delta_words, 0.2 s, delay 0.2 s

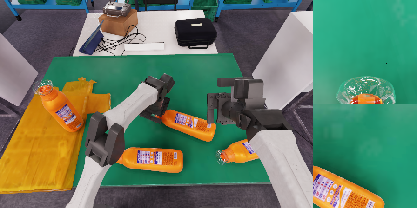R 222 533 322, -5 72 70, 100 1 5, 74. L 23 688 424, -8 97 24, 37 -19 91, 74. Camera 727, -1 81 58, 100 1 0

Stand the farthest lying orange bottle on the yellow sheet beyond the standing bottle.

R right 8 up 11 away 1 tipaway 2 cw 2 tipright 1 close 1 L left 10 down 18 away 4 tipleft 2
